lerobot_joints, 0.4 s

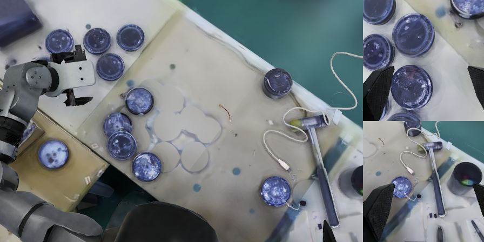R joints 25 -40 -72 -45 31 70 69, 165 -281 189, 76 31 -57, 36 -93 -3, 82. L joints -28 74 -23 19 -17 7 -58, 302 279 63, 40 -35 -85, -87 -43 -23, 77. Camera 91 1 973, 20 6 -98, 30 -95 0
{"right_j1.pos": 24.7, "right_j2.pos": -39.7, "right_j3.pos": -72.1, "right_j4.pos": -45.1, "right_j5.pos": 31.4, "right_j6.pos": 70.1, "right_j7.pos": 69.5, "right_grip.pos": 100, "left_j1.pos": -27.5, "left_j2.pos": 74.4, "left_j3.pos": -23.3, "left_j4.pos": 18.6, "left_j5.pos": -17.1, "left_j6.pos": 6.9, "left_j7.pos": -58.2, "left_grip.pos": 93}

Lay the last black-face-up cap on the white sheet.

{"right_j1.pos": 24.7, "right_j2.pos": -39.7, "right_j3.pos": -72.1, "right_j4.pos": -45.1, "right_j5.pos": 31.4, "right_j6.pos": 70.1, "right_j7.pos": 69.5, "right_grip.pos": 100, "left_j1.pos": -26.3, "left_j2.pos": 80.1, "left_j3.pos": -27.3, "left_j4.pos": 5.6, "left_j5.pos": -9.0, "left_j6.pos": -8.0, "left_j7.pos": -64.2, "left_grip.pos": 94}
